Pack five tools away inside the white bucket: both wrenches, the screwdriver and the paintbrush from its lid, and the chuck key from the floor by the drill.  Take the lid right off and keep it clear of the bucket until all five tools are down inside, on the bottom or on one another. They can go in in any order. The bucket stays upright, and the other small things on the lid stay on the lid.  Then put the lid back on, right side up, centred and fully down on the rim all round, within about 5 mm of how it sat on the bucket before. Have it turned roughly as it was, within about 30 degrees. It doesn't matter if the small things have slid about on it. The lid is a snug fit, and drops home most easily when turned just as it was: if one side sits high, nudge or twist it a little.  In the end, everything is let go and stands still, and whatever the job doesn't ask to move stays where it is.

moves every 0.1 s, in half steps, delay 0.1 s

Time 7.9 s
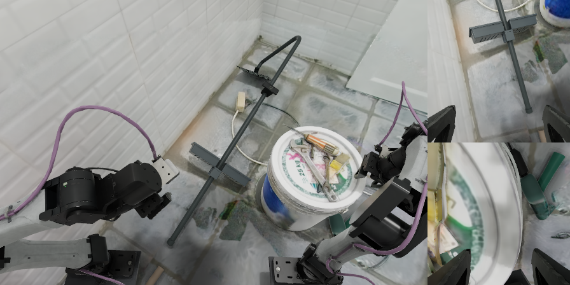C557 R617680331491599507586511450049 L467653317534577554564524427072

R505528493494504503500 L512498482497508508494
R503524493 L512496482497508507494
R499524490 L516496482495510507500
R499522492 L512498482495508507500
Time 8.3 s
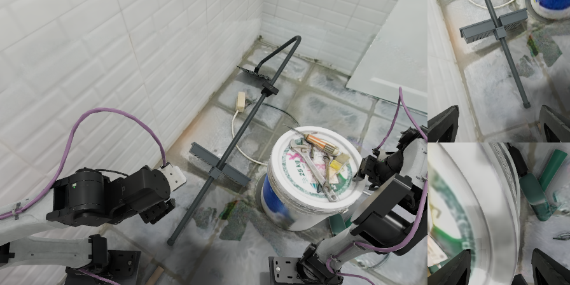C557 R618685331490599506585512449049 L470654313534580550557525422066

R499520492 L510498484497508507500
R499518492 L510498482497510505500
R499518490 L510500484497510505500
R497518490 L510498484497508505500
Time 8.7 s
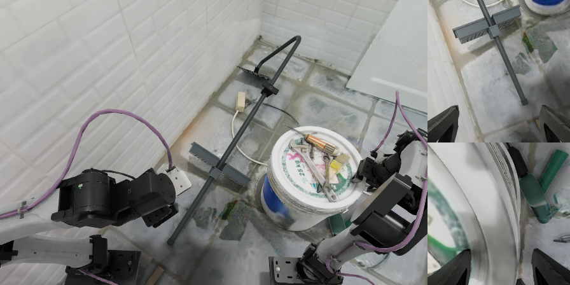C557 R618688331491599507585511449049 L472654311534581548553525419066

R497514490 L508496489497506505500
R497508490 L503496493
R497504490 L499496496
R496504488494502503500 L497496496
